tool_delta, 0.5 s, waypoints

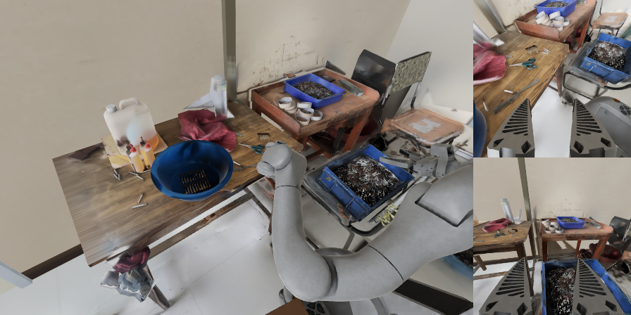R 694 671 743, -39 38 84, 91 1 42, 119. L 150 710 674, 13 80 58, 91 14 -39, 108. Camera 792, 0 68 74, 100 0 0

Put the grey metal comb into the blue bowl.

R500500500500500500499 L521438527482476541483
